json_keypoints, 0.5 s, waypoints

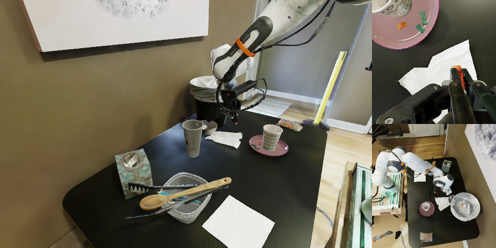R 568 -160 159, -25 -10 -96, 23 96 -16, 8. Camera 208 586 566, 60 -65 -47, -75 -67 -3
{"arm": {"points": [598.0, -147.8, 274.0, 564.4, -173.7, 160.9, 570.6, -147.0, 156.3]}}

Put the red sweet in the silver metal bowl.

{"arm": {"points": [651.7, -134.9, 283.9, 645.7, -156.9, 165.6, 661.3, -143.7, 164.1]}}
